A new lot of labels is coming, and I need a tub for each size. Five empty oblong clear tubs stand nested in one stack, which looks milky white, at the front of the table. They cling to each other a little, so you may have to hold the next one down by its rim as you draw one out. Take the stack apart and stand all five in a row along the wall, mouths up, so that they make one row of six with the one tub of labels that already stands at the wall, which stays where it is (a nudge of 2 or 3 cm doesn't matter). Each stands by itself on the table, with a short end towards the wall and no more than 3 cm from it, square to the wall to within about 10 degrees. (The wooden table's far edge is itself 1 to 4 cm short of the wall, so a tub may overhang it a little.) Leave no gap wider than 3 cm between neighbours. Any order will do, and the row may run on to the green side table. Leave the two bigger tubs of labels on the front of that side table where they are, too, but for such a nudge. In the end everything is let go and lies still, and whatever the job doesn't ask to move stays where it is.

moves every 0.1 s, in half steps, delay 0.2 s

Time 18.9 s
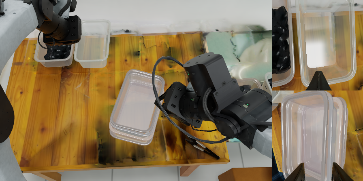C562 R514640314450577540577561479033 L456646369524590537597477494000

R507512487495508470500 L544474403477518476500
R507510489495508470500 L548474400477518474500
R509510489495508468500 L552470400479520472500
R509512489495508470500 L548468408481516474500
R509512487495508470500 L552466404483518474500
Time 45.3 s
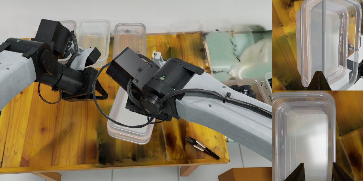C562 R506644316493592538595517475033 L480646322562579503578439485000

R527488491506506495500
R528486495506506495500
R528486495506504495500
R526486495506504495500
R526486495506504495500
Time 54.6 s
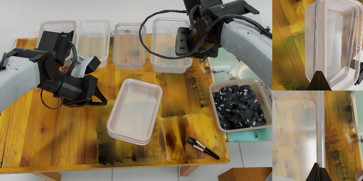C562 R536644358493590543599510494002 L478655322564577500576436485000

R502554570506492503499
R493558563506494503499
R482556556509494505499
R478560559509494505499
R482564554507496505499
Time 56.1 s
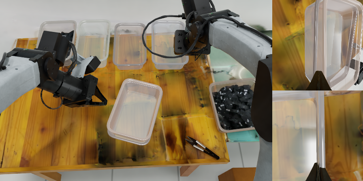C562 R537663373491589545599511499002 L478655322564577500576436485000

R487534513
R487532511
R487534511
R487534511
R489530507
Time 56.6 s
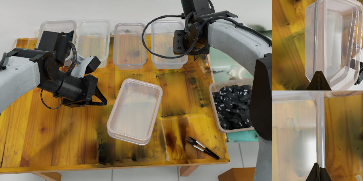C562 R537664374491589545599511499002 L478655322564577500576436485000

R490518503
R494506501
R496502498
R500504496
R501506494
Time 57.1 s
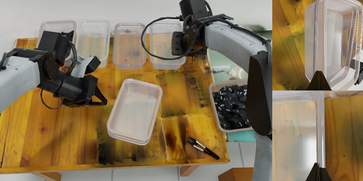C562 R536667376489588546599512500002 L478655322564577500576436485000

R501506494
R501504494
R502502496
R502502496
hold
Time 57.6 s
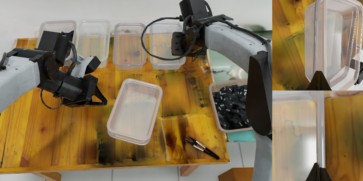C562 R536668375489588546599512500002 L478655322564577500576436485000

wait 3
R502488500500502500533
R502478500500502500533
R506444497500502500522
R510408497
R497380472502504502500
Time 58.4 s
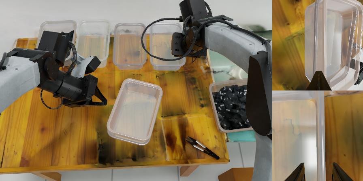C562 R536668374490589544599512499033 L478655322564577500576436485000

R482360446504508502500
R475378420502512502500
R464404407500514502500
R468442405496516498500
R477474402492520497500
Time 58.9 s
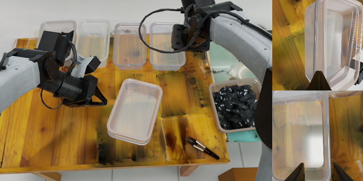C562 R531651367488588546599515498033 L478655322564577500576436485000

R482480405494522497500
R484474409496524496500
R481466414500524498500
R479464416502524498500
R483472415500524498500
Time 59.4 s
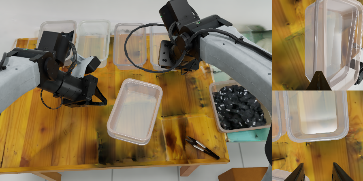C562 R523651349491591540598514490033 L478655322564577500576436485000

R485476413500524496500
R487478413500526496500
R487478413502524496500
R489480415502524496500
R494484422504522496500
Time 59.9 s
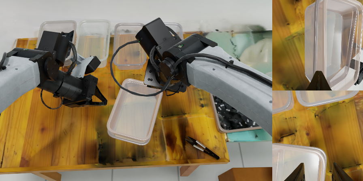C562 R514650333494592538597514482033 L478655322564577500576436485000

R499486432504520496500
R504486443504518496500
R514480464506514495500
R515480470506512495500
R517480474506510495500
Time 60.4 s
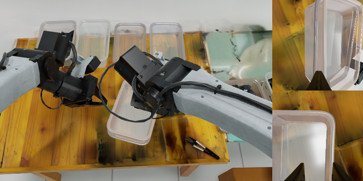C562 R508652320495593537596514475033 L478655322564577500576436485000

R513482470505508493500
R515484472505506493500
R515482474507506493500
R518482476507506493500
R516480478508506495500
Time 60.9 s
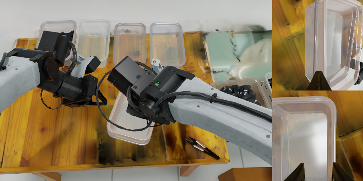C562 R507652316496593536595514473033 L478655322564577500576436485000

R516480480508504495500
R519480486508504495500
R519478492508504495500
R520476496508504495500
R520476496508504495500
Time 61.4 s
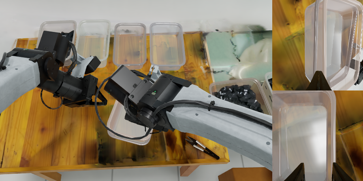C562 R506653313496593536595514473033 L478655322564577500576436485000

R520476496508504495500
R520476496508504495500
R518480496506504495500
R516490496504502496500
R510498499
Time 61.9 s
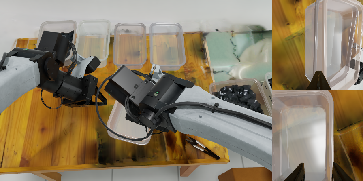C562 R507650313497592539595515472033 L478655322564577500576436485000

R504502498
hold
hold
hold
hold
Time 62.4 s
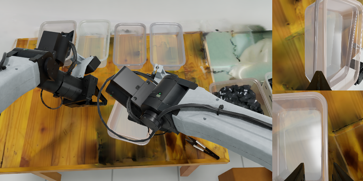C562 R509650313499592540595513472033 L478655322564577500576436485000

R498516500 L502518498
R496530500 L502536496
R494528501 L501536494
R485528506 L511540487
R479526510 L519536486
R479530510 L523534486
R481532510 L523528486
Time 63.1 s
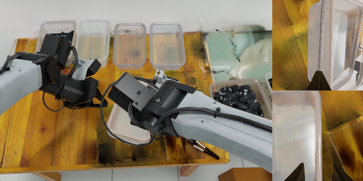C562 R510654311501592538595511472033 L478659322564576500576436487000

R481532510 L519520488
R483536508 L513516491
R483536508 L511516489
R485532508 L509516487
R485524510 L512518485
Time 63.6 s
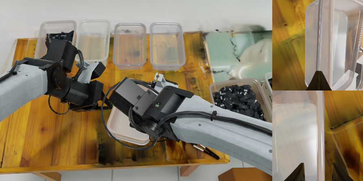C562 R509658311500592539595512472033 L481661321565576501575436486000

R487520509 L514518484
R487518509 L512516485
R489518509 L509514487
R489518507 L503514490
R491514507 L501514488
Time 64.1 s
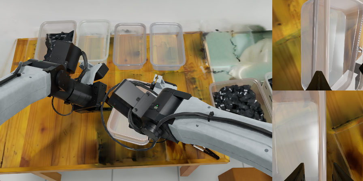C562 R509659311499592539595513472033 L483661321565576500575435487000

R492506505 L501514488
R494500505 L501514488
L501510492
L500504498
hold
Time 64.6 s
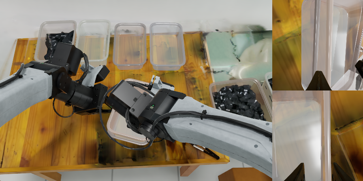C562 R508661312499592539595513472034 L484663319565576499576436487000

hold
hold
hold
hold
R500498500500500498466
R500498500500500498466
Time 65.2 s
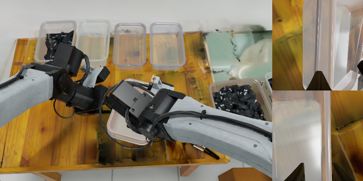C562 R508661312499592539595513472034 L483664319564577500576437486000

R500498500500500500487
R492496503 L504496498
R492496503 L504496498
R494496503 L504496498
R490486505 L504496498
R489474509 L504496498
R489462511 L504496498
R489454511 L502498498
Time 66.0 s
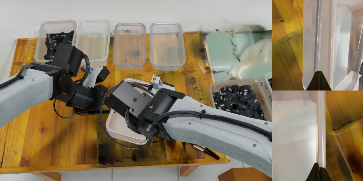C562 R508661312502592539595510471002 L483664319563577500577437486000

R491446511503498506499 L502500498
R493442511503500508499 L502504496
R495444509503500508499 L502504498
R497448506503498508499 L502504498
R496458504503498510499
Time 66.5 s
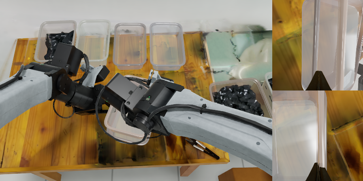C562 R508655312504593538596508471002 L483663319564577501576437486000

R498466502503498510499
R498472502503500510499
R498472502503500510499
R498472502503498510499
R498472502503498510499
R498474502503498508499
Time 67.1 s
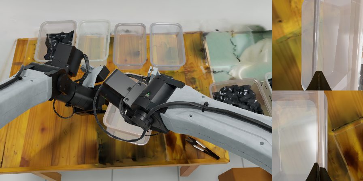C562 R508653312503593538596508472002 L483663319564577501576437486000

R500482502
R504496502 L496502502
R506504499 L496500502
R506506499 L496500502
R506506497 L496500502
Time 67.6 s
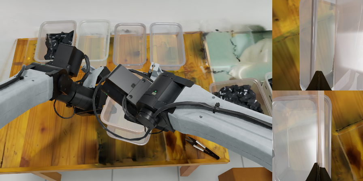C562 R507649313499592539595513473002 L484663319565576500576436486000

R504506498 L496500502
R504506498 L496500502
R504506498
R504506498
R504506498
R504506498
R504506498
R504506498
R504506498
R504504498
R504504498
R504504500
R502504500
R502504500
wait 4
